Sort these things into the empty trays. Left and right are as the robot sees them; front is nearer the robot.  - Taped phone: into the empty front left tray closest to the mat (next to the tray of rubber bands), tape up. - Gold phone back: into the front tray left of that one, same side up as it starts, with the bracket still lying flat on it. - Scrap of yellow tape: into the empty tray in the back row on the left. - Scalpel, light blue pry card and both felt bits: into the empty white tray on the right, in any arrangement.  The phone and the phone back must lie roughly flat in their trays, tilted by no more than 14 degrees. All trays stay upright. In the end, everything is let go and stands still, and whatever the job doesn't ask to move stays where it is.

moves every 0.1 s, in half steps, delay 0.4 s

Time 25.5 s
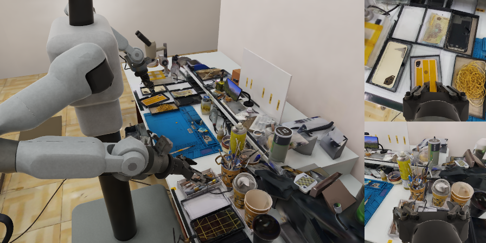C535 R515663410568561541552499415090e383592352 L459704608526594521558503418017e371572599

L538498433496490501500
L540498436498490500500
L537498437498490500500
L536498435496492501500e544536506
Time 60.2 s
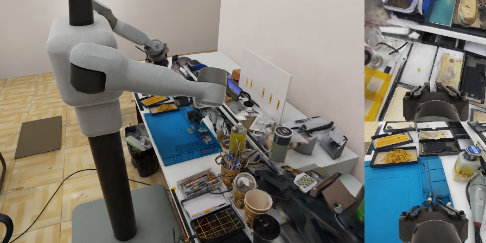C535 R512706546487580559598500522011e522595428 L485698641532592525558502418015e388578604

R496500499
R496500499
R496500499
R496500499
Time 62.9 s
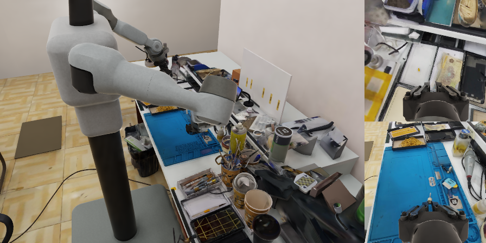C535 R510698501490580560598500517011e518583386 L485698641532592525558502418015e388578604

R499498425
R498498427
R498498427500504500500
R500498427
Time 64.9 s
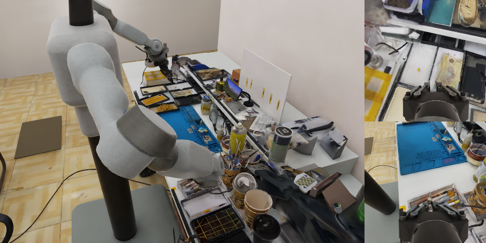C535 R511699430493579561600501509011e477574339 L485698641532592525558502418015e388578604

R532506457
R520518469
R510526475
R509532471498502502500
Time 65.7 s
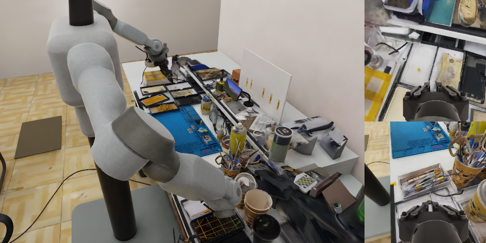C535 R521704413496579562600500506011e476574339 L485698641532592525558502418015e388578604

R500518498
R501516496
R501516496
R502514498
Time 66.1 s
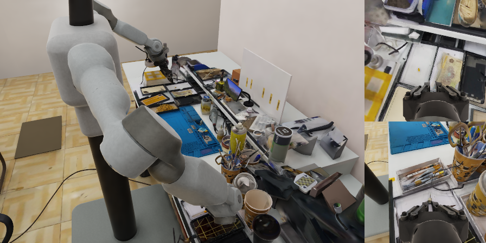C535 R521708412496579561600500506011e479575340 L485698641532592525558502418015e388578604

R502512498
R502506498498500500511
R502504498498500500511
R502502500500500498508
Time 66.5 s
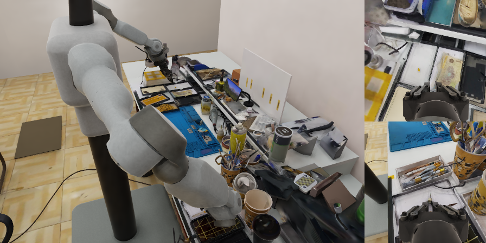C535 R521710411496579561600500506011e482575341 L485698641532592525558502418015e388578604

hold
hold
hold
hold
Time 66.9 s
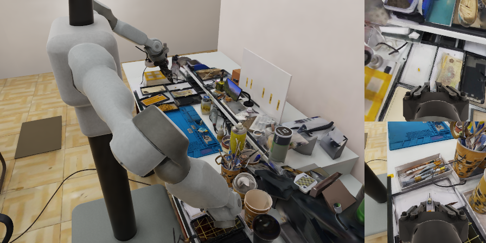C535 R522711411497579561600500506020e482575342 L485698641532592525558502418015e388578604

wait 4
R501482496
R501466492
R503446507500504498500
R499436520500506498500
R486448546502508498500
R482468558502510498500
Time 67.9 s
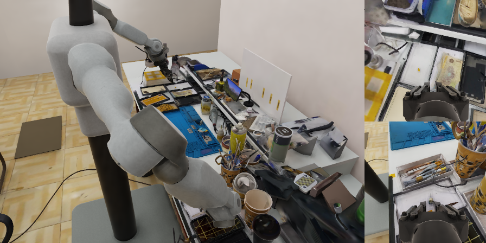C535 R520709410496579561600501507020e479575340 L485698641532592525558502418015e388578604

R470482566502508498500
R470486568500506498500
R464490567500506500500
R464492569502506502500
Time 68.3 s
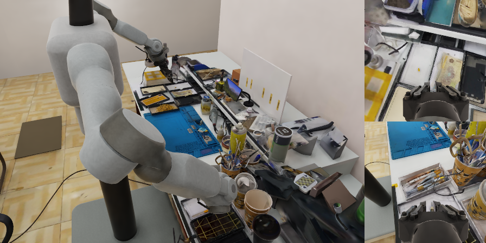C535 R517701417499580560600500501020e471574336 L485698641532592525558502418015e388578604

R466494569502506502500
R469496572500506502500
R471496572500506502500
R475496575500504502500
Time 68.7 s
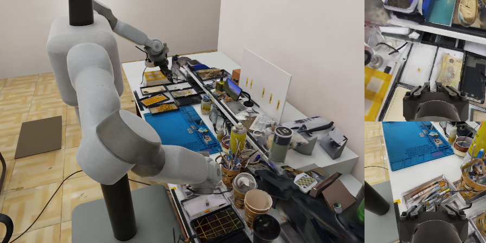C535 R512699430504580560600499495020e471574336 L485698641532592525558502418015e388578604

R481498574500504502500
R487498577500504500500
R493498578500504500500
R495498578500504502500
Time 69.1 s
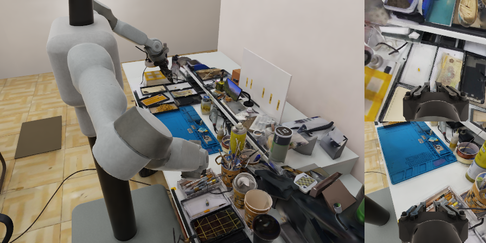C535 R508698443507580559599499489020e479575340 L485698641532592525558502418015e388578604

R501498577500504502500
R503498578500504500500
R505500578500504500500
R505500578500502500500
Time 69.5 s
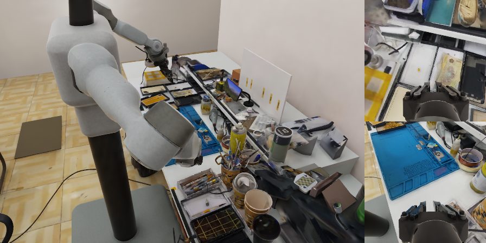C535 R508698458511581558599499483020e491577348 L485698641532592525558502418015e388578604

R509500577500504500500
R509500575500506500500
R507500576500504500500
R509500577500504500500
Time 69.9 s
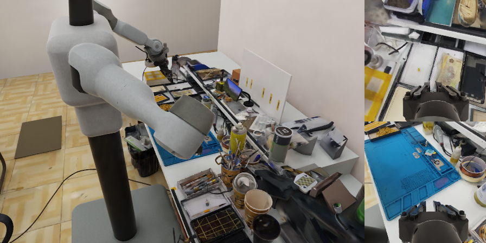C535 R509698472513581557598499478020e502580359 L485698641532592525558502418015e388578604

R511500577500504500500
R509500577500506500500
R509500577500506500500
R507500576500504500500
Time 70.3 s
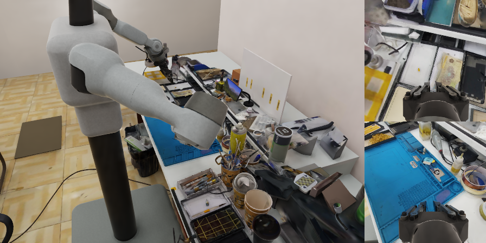C535 R512698487516581556596499473020e511585371 L485698641532592525558502418015e388578604

R511500577500506500500
R511498577500506500500
R509498579500506500500
R509498577500506500500
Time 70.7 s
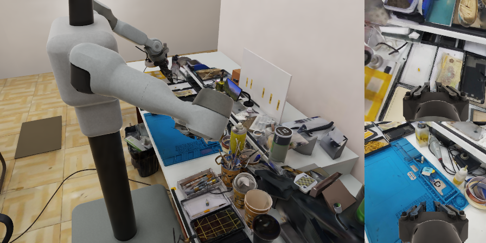C535 R514698501519582555595499468020e517589384 L485698641532592525558502418015e388578604

R509500577500506502500
R509500577500506502500
R511500579500506500500
R509500579500506500500
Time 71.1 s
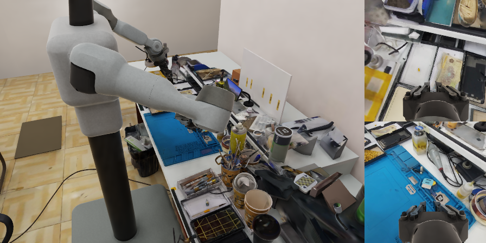C535 R517698515522582553593499463020e520594397 L485698641532592525558502418015e388578604

R504500549
R503500543502502500500
R507506542500504500500
R508504546e500502549
